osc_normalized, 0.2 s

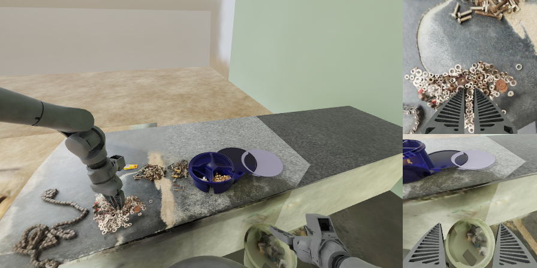R 352 -298 11, 71 1 -71, 1 -100 0, 119. L 442 371 20, 1 0 -100, -21 -98 0, 18. Base. Camera 39 24 637, 84 0 -55, 0 -100 0

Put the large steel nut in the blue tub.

[0.000, 0.000, 0.000, 0.000, 0.000, 0.000, -0.98, -0.010, -0.002, -0.002, -0.004, 0.005, 0.002, 0.78, 0.000, 0.000, 0.000]
